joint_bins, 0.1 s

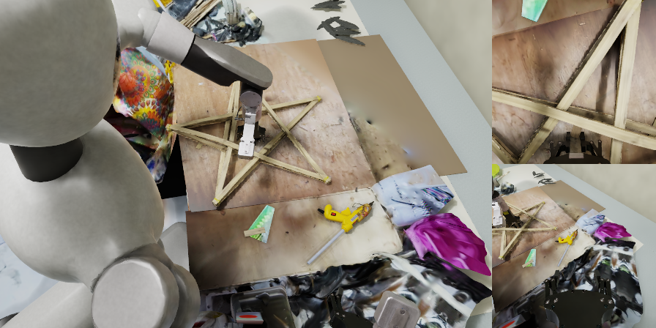R joints -71 31 82 -127 49 35 55, 252 -425 283, 74 31 -60, 39 -92 0, 69. L joints -87 15 123 -65 -12 2 -58, 462 98 11, -1 0 -100, -69 73 0, 20. Camera 51 -349 911, 33 38 -87, 75 -66 0

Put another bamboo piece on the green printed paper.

128 128 128 128 128 128 128 255 127 128 128 128 128 127 127 44
